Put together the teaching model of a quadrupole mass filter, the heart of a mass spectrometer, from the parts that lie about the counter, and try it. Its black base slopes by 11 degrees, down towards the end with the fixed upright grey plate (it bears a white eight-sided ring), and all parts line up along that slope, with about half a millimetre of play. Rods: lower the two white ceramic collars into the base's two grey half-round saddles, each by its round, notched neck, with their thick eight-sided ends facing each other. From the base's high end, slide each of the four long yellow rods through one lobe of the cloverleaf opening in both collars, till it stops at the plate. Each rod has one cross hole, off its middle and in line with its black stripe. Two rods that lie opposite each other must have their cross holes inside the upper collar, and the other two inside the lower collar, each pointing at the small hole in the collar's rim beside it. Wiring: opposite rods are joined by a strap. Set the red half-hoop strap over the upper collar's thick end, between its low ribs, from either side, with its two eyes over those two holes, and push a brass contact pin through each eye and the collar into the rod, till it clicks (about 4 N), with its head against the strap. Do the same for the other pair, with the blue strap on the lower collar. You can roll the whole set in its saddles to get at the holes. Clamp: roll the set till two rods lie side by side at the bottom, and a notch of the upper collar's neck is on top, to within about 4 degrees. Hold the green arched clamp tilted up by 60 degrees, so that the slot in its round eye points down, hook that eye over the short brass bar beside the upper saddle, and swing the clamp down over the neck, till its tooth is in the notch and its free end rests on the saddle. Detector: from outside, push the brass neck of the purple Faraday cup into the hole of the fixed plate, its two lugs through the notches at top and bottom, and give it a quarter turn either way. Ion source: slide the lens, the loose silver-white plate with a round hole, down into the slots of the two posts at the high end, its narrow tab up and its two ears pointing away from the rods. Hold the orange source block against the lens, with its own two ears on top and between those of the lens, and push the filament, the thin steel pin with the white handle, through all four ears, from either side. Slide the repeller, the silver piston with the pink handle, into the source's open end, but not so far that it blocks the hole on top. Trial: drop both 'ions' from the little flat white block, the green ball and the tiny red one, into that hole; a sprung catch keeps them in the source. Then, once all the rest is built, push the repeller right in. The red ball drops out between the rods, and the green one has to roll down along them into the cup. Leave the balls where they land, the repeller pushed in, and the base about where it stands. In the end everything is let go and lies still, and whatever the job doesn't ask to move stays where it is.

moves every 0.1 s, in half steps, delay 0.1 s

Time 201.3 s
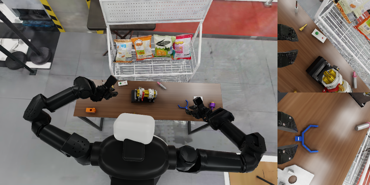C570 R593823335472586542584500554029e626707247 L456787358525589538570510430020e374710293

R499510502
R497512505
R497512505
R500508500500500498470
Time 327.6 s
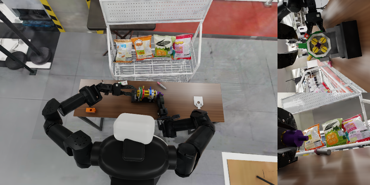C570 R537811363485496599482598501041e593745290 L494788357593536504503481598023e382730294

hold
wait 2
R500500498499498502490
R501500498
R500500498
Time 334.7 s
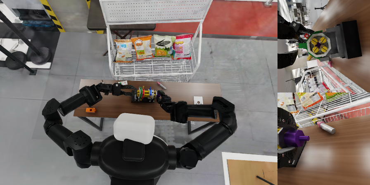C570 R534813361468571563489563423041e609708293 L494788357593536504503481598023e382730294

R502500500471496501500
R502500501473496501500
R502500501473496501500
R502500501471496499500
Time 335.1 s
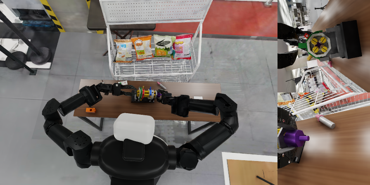C570 R534813361466582547492547412041e608703294 L494788357593536504503481598023e382730294

R502500501471496499500
R502500501471496501500
R502500501471496501500
R502498501471496501500
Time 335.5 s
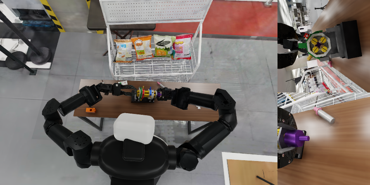C570 R534813360465590527496528404041e605700298 L494788357593536504503481598023e382730294

R502498501471498501500
R502500501471498501500
R502500501475496500500
R503500503477498500500
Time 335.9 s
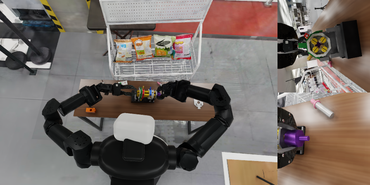C570 R534813360465593507500508400041e600699302 L494788357593536504503481598023e382730294

R501500504482500501500
R501500504486500502500
R501500504494500501500
R501498504
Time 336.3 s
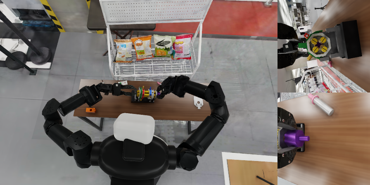C570 R534813360465593496502496400041e595700306 L494788357593536504503481598023e382730294

hold
hold
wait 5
R500500500500500500514
R498500499500500500508
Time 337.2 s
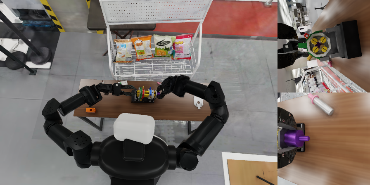C570 R534813360464593495502496400042e595700306 L494788357593536504503481598023e382730294

R500500498500500500505
hold
R501502498
R501502496
R501502496
R501502496
R503502495
R503502495
R501502496
R501504496
R501504496
R501502496
R501502496
R501504496
R501504496
R501502496
R501502496
R501504496
R501504496
R501502496
R501502496
R501504496
R501504496
R501502496
R501502496
R514476497 L477498500
R524448498 L452498500
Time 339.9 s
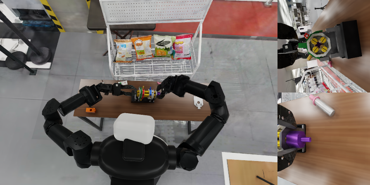C570 R533812360464593496502496400049e596699306 L494788357593536504504480598023e381729294

R521456501 L457502503
R526466496499508496500 L451502502
R540466488495514495500 L439496497
R545460491497516495500 L426502502
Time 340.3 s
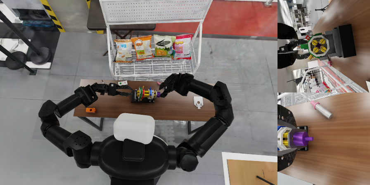C570 R539803360465593497497496400049e599695302 L485787357594535503504480598023e378727291

R546474486497518495490 L428502502
R549486481495522495490 L426500502
R553492480495522495492 L424500503
R555494482495524495500 L424500503
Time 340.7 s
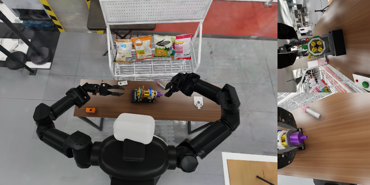C570 R548797358467594499483493402041e605691297 L471786357593535503504480598023e374725287

R557498479494528493500 L424500501
R545500482494522493500 L443502502
R545500480495522495500 L472502503
R555502480494530493500 L496500499
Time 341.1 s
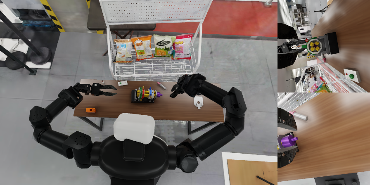C570 R558796356471596502465491407039e609690292 L458786357593536504504480598023e372723283

R564504476494536491500e515490478
R560504477494534491500e514490480
R563506478492534492500
R561506478492534494500
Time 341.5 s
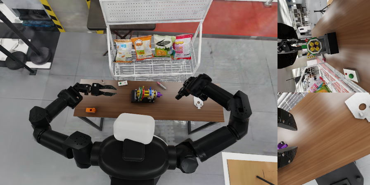C570 R570797352477597505443490418039e612689287 L458786357593536504504481598023e372723283

R563506482494536493500
R562506482494536491500
R562508482494536491500
R562510482494536493500
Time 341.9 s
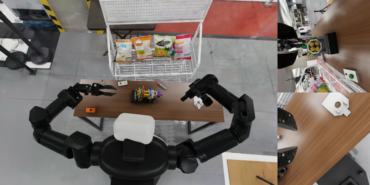C570 R582798348483598506424490436039e614690284 L458786357593536504504481598023e372723283

R565514479492536494500
R565516479492536492500
R564518477494536491500
R566520475494536493500
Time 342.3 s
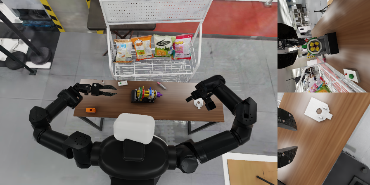C570 R594800345489599505410492458039e616692281 L458786357593536504503481598023e372723283

R570522474492536494500
R572526474492536492500e503506495
R568530475492534492500
R561530478494528493500
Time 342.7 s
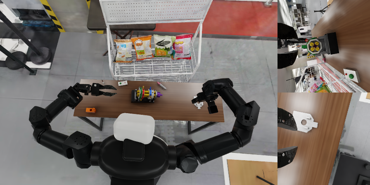C570 R606804341495600503402495482039e617694279 L458786357593536504503481598023e372723283

R549528481495522495500
R531518484495514497500
R520520489498508499500
R515526492498508499500
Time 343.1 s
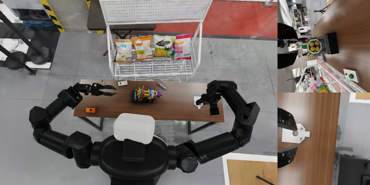C570 R614808338498600501400498495039e617696279 L458786357593536504503481598023e372723283

R514528488498508499500
R514522490497506497500
R510518491
R511516493498504499500
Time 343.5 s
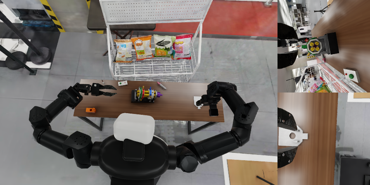C570 R616812338499600501400499499039e617697280 L458786357593536504503481598023e372723283

R509516494
R509516494498504499500
R508516492498506499500
R506510492
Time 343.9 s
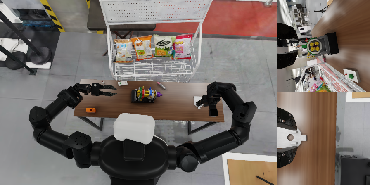C570 R617815337499600501400499502039e617698281 L458786357593536504503481598023e372723283

R506506492
R505504495
R503504495
R503504495
R503504495
R503502495
R503502495
R503502495
R503502495
R503502495
R503502495
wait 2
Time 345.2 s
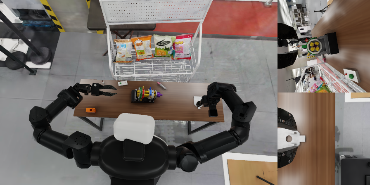C570 R618816337500600500400500503039e617699281 L458786357593536504503481598023e372723283

hold
R501520498
R500532498
R500532498
R500526500
R502522500
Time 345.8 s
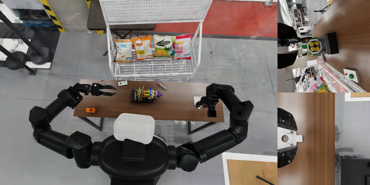C570 R618821336500600500400500504039e616700283 L458786357593536504503481598023e372723283

R502520500
R500518500
R500512500
R500510500
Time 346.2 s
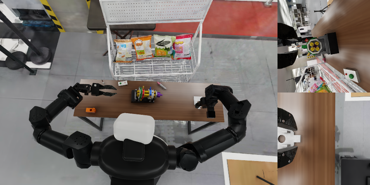C570 R618825336500600500400500504039e615702284 L458786357593536504503481598023e372723283

R500512502
R500514502
R500510500500500502460
R500504502500500502460
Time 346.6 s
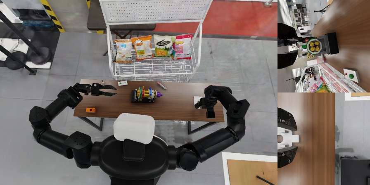C570 R618827336499600500400499503035e615703285 L458786357593536504503481598023e372723283

R502500501500500500469
R502500501501498498481
R500500500500498498481
R498500500500500500481
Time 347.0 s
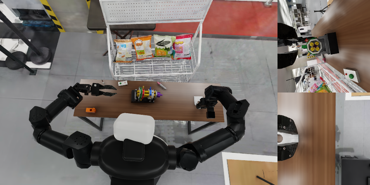C570 R618827336499600500400499503020e615703284 L458786357593536504503481598023e372723283

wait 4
R498476490
R495450481500498500490
R469446475500494502490
R446456473502492501490
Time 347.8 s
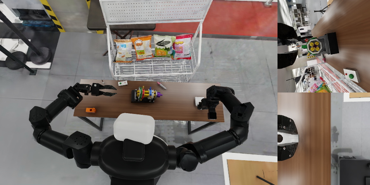C570 R618821333500600499400500503020e617701280 L458786357593536504503481598023e372723283

R433462465500490502490
R456476480500492502490
R450486490500494502490
R438488485500494502490
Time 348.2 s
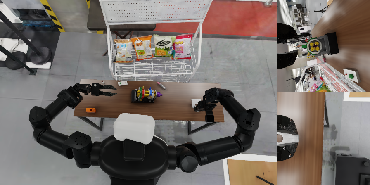C570 R609816327500600499400500499020e621699272 L458786357593536504503481598023e372723283

R422486478501490504490
R448488489502492501490
R444492491502492501490
R434494490502492500490
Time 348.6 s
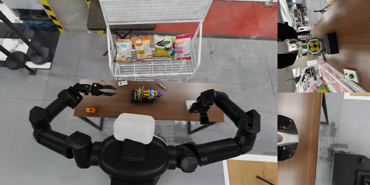C570 R597814324500600500400500495020e621699271 L458786357593536504503481598023e372723283

R419496483500490502490
R445498487498492500490
R446500489498490500490
R434500490500490500490
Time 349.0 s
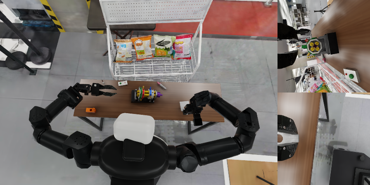C570 R587813322500600500400500491020e621699272 L458786357593536504503481598023e372723283

R417500484500488502490
R446500489500492502490
R446502489498492500490
R434502492500490500490
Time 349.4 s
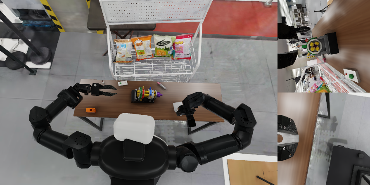C570 R575814320500600500401500486020e619699277 L458786357593536504503481598023e372723283

R418502488500486502490
R446502489500492500490
R444504490498492500490e477492539
R434504492498490500490e469492549
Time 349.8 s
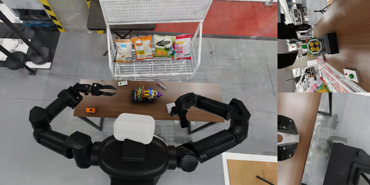C570 R563815319500600500402500481020e615699284 L458786357593536504503481598023e372723283

R423504489500488500490
R449504492500492500490
R444504491499492502490
R433506496500490502490
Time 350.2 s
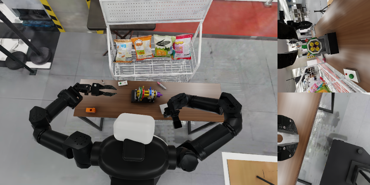C570 R551816318500600499403500475020e609698293 L458786357593536504503481598023e372723283

R422506495500488500490
R446504491498492500490
R447504495500492502490
R435506498500492500490
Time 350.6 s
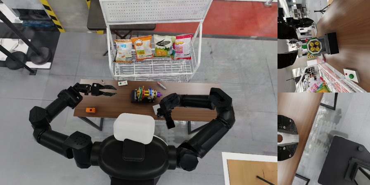C570 R539817317500600499405500470020e601700301 L458786357593536504503481598023e372723283

R423506497500490500490
R449506503500494500490
R451506502500494500490
R437508506500494500490
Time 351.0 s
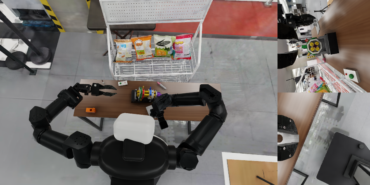C570 R527818316500600499406500465020e593702308 L458786357593536504503481598023e372723283

R423508505500492502490
R452506506
R452506506500494500490
R440508509500494500490e437506526
